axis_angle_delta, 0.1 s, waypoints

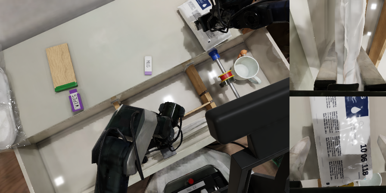R 534 -227 76, 51 -7 -86, 4 -99 10, 99. L 207 62 -86, -19 -1 -98, 98 5 -19, 21. Camera 251 119 762, 17 -7 -98, -40 -92 0

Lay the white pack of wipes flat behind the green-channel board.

right position: 0.1 -0.3 -2.4; rotation: 0.64 0.76 -0.07 0.6
left rotation: -0.41 -0.12 -0.91 0.2; gripper: 0.0
